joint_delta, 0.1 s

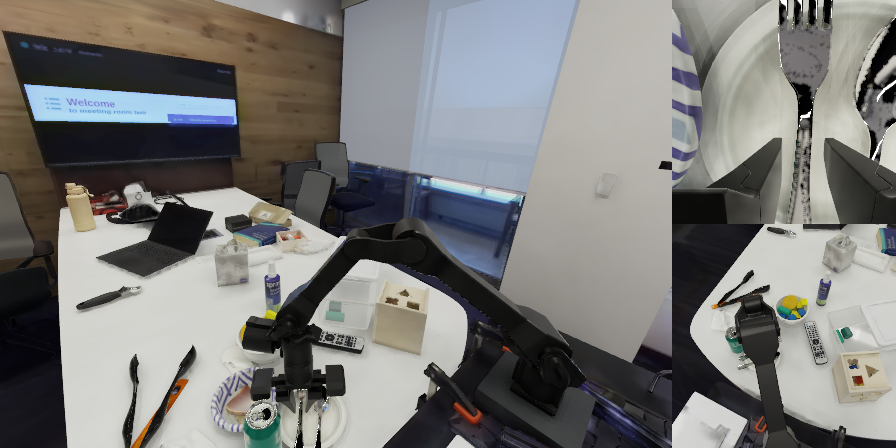R joints 38 146 91 -37 0 75, 331 258 36, -3 -1 -100, -61 -80 3, 20. Camera -33 505 612, 70 -63 -34, -66 -75 4

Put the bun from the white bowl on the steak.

R500487496493502496501
